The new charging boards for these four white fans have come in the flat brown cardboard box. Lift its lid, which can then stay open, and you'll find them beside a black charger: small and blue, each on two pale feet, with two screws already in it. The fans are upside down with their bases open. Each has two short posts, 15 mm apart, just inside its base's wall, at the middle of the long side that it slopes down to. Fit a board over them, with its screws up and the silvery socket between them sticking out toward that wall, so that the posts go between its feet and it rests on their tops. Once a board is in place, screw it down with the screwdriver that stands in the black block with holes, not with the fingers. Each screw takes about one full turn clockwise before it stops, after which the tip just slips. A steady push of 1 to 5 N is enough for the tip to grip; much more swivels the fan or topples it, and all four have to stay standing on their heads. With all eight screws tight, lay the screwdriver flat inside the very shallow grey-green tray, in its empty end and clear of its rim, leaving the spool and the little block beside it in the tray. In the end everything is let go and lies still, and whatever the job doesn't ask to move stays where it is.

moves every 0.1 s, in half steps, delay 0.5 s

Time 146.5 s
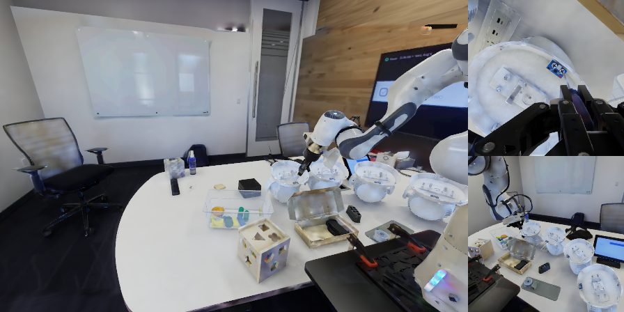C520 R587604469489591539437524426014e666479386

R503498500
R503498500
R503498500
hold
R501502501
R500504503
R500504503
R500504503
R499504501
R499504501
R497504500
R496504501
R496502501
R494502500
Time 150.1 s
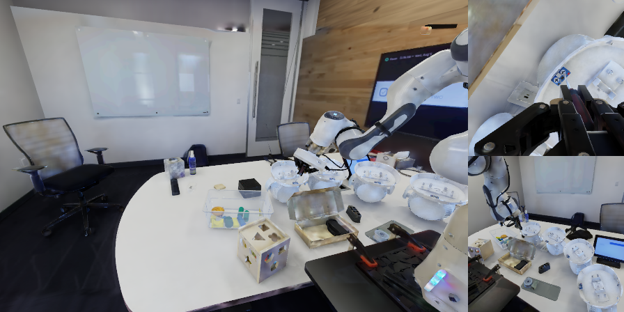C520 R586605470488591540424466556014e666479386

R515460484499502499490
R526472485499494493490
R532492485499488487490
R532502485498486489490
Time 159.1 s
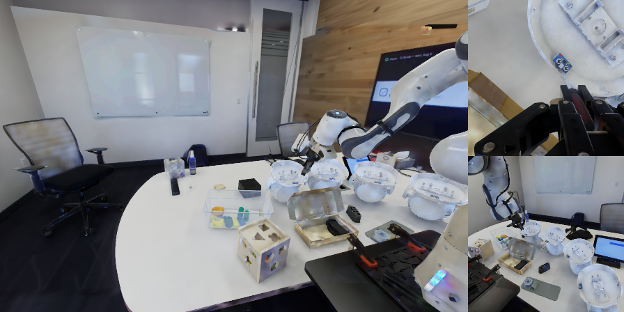C520 R590604470489591539549471582014e668479385

R498500504
hold
hold
hold
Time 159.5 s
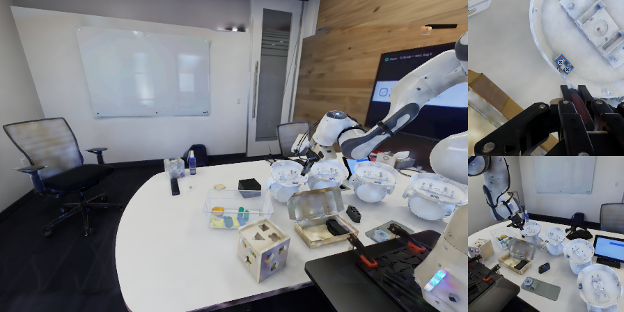C520 R590605470489591539549471582014e668480385

hold
hold
hold
hold
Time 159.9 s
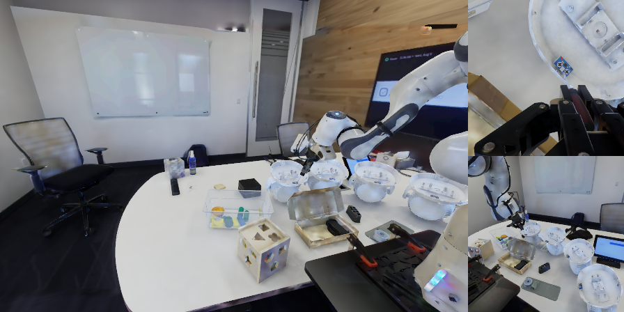C520 R590605471488591539549471582014e668480385

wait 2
R504500502495540515490
R504500502489582533490
R503500500486612547490
R503500500484626554490
R501500499484632557490
R501500499484636560490
R501500499484638560490
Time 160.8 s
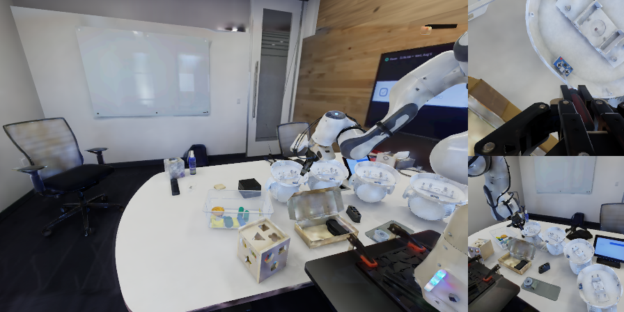C520 R590605471489591539558474577014e668480386

R501498499484638560490
R501498499482640561490
R501498499482640561490
R500498500483640563490
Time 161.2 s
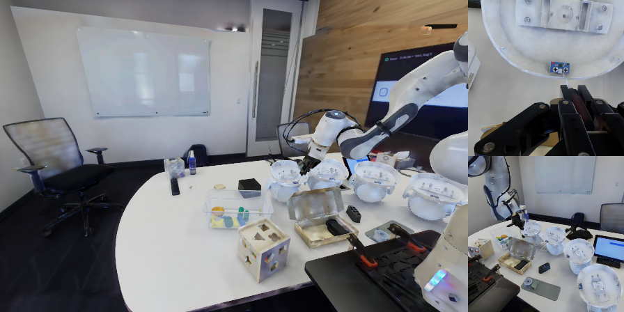C520 R590605471490591540596499527014e668480386

R500498500485638561490
R500496500485638561490
R499496501483640563490
R499496501483640563490
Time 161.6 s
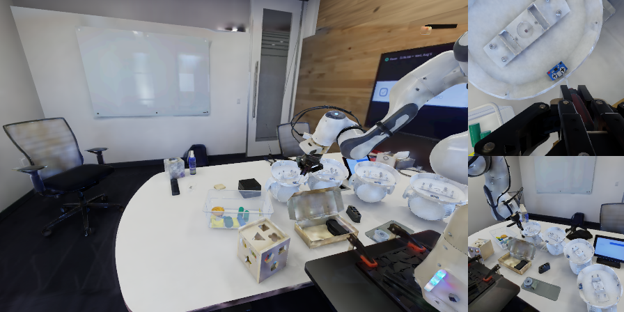C520 R590605471490591540581531450014e668480386

R497494500483640563490
R497494500485640561490
R496494501486640563490
R496494501486638563490
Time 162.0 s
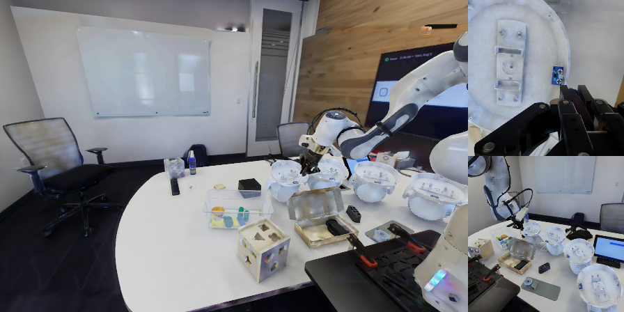C520 R591605471491591539527540413014e668480386

R496492501486640563490
R496490501486642563490
R496490501486642563490
R496490501485644564490
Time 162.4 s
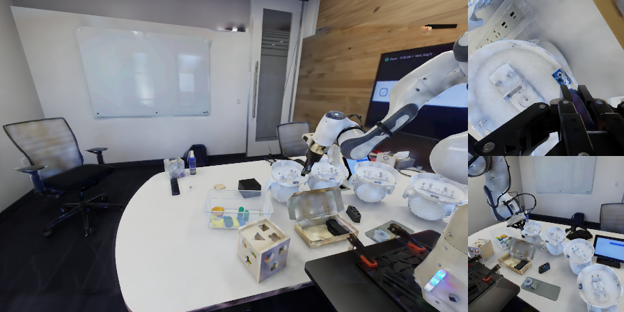C520 R591606471491592539443527423014e668480386

R497490500486644566490
R497490500488644564490
R497488500486644563490
R497488500486646566490
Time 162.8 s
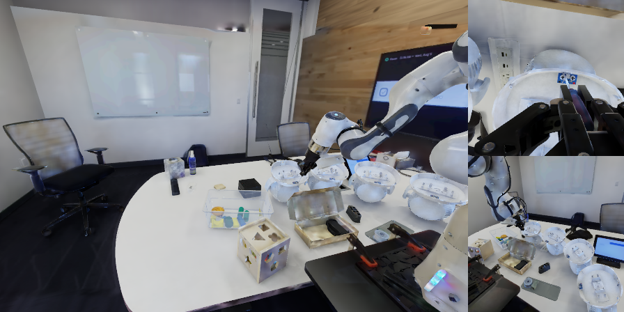C520 R591606471491592539405503470014e668480386

R497490500486648566490
R497490500490606549490
R499490499495566531490
R501466489498532515490
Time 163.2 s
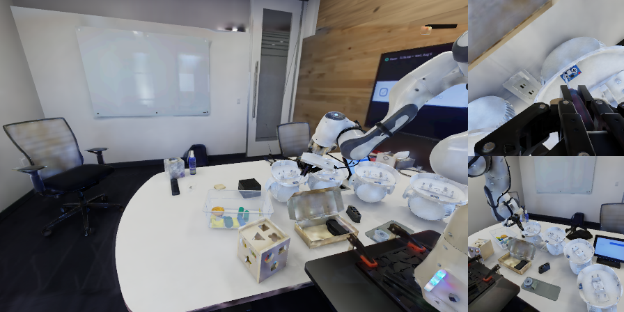C520 R591606471491592539412474539014e668480386

R503444479499514508490
R500448482501500501490
R498462483503490497490
R498486483502480493490
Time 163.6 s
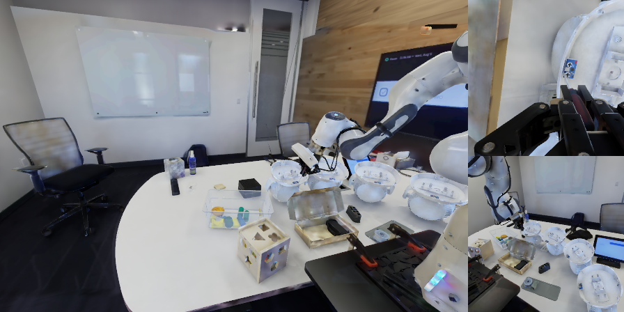C520 R591606471490592539461461583014e668480386

R494500481501476492490
R491506484499478493490
R492504485503442479490
R494504487507406462490
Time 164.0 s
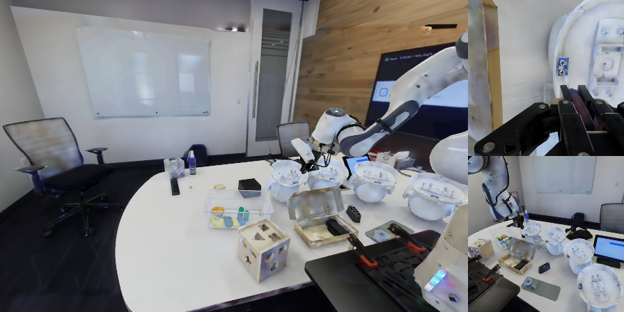C520 R590602472490591540471459586014e667478384

R498502489510380451490
R498502489513368446490
R498502489513362443490
R499502490513360443490
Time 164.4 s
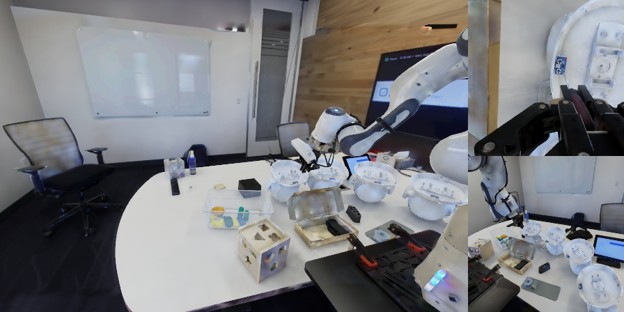C520 R590601471491591540461459583014e666477383

R499502490512358441490
R499502490512356441490
R499502490512356441490
R501500492512356441490
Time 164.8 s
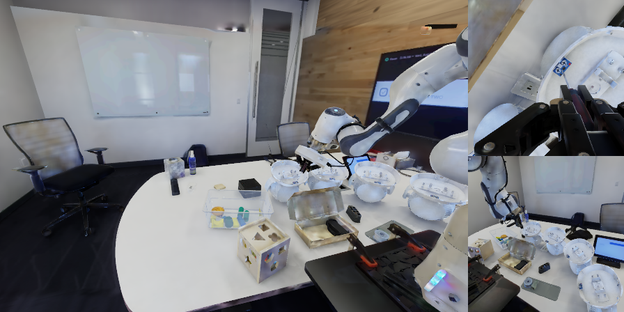C520 R589601471491591540411474538014e666477383

R501500492508396458490
R499498493506436476490
R499496493502466490490
R498496494500482494490
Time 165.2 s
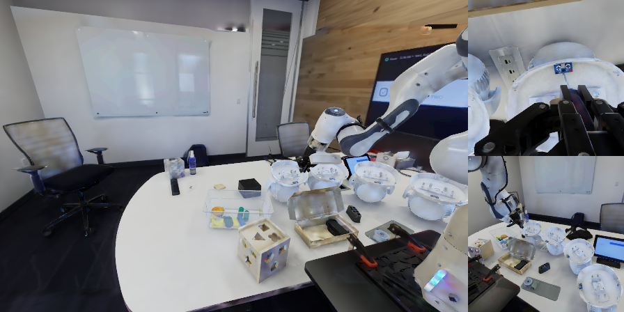C520 R589601471491591540405504470014e666477383

R498496494499488499490
R498496494500490500490
R499498493499494501490
R502500493
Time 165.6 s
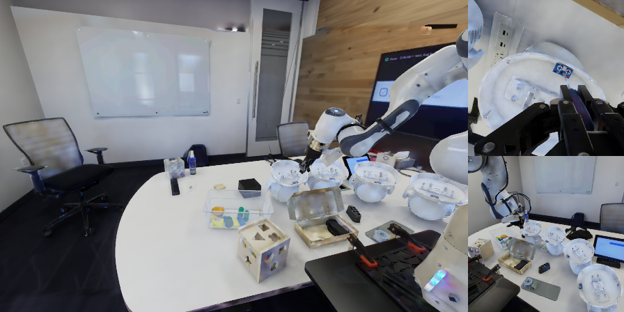C520 R589602470491591540426521436014e667477384

R501502492
R499502493
R498500494
hold
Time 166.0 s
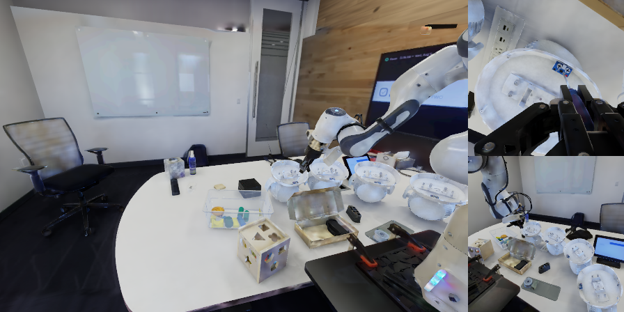C520 R589601471490591540430522433014e667478383

hold
hold
hold
hold
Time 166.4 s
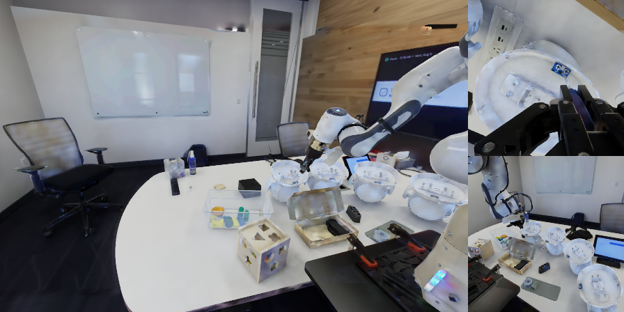C520 R589602470489591539430521432014e669478383

R507498502500494497490
R514500504502488496490
R518500505503482495490
R521500506503480495490
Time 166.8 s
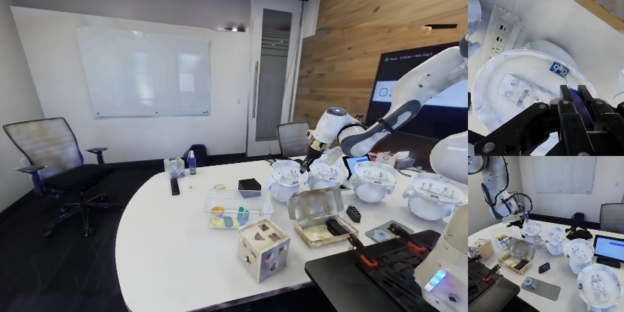C520 R589602470489591539430521432014e669478383

R518500505502480496490
R508500503507444481490
R501500501512408465490
R494500500514384456490
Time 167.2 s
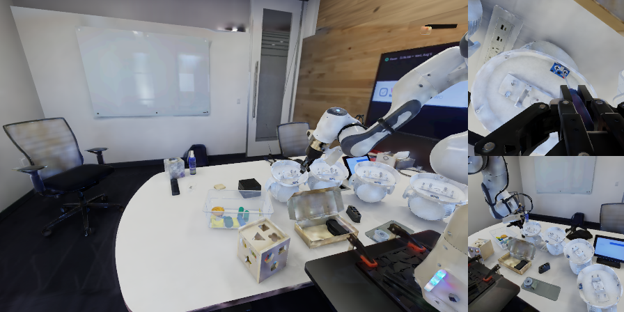C520 R590602470489592539432522430014e669478383

R493498501511408467490
R493498501511402464490
R494500500514388458490
R494500500517372450490
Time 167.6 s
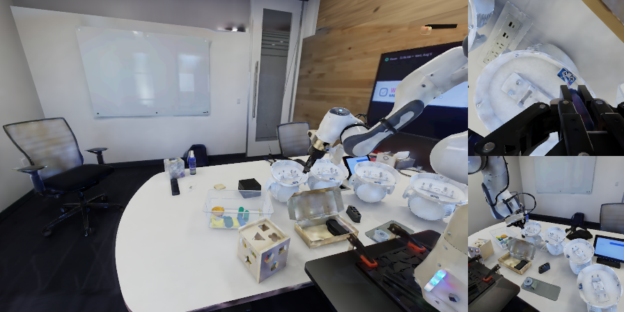C520 R593602471490592539448528419014e670478382

R494502500517368447490
R496502501512402462490
R496502501512400460490
R496502501516388454490
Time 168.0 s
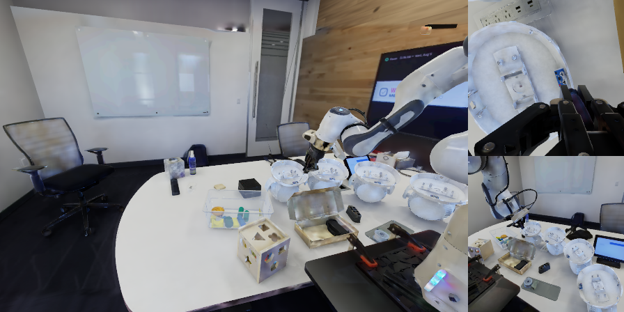C520 R593601471489592539511540409014e671478382

R496502501517370447490
R499504501519364443490
R499504501519364443490
R500504503514400458490
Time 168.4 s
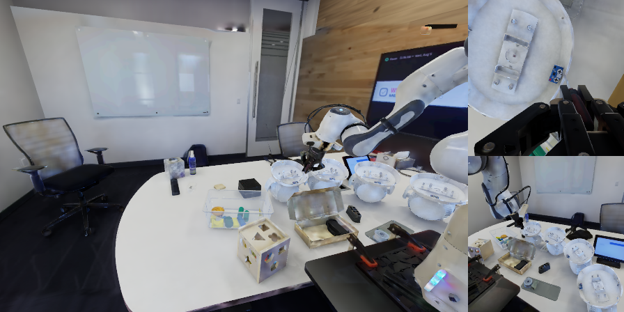C520 R593601470488591539563537432014e671479382

R499504501515398457490
R499504501517386453490
R499504501519370446490
R500504503519364443490
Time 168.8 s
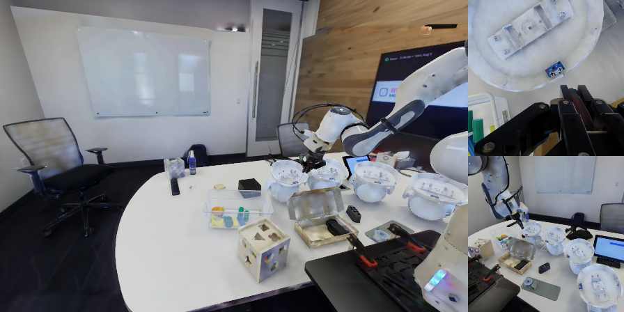C520 R593601470488591539599515496014e671479382

R500504503514402458490
R498504504510440475490
R497504503505472488490
R497504503503486495490
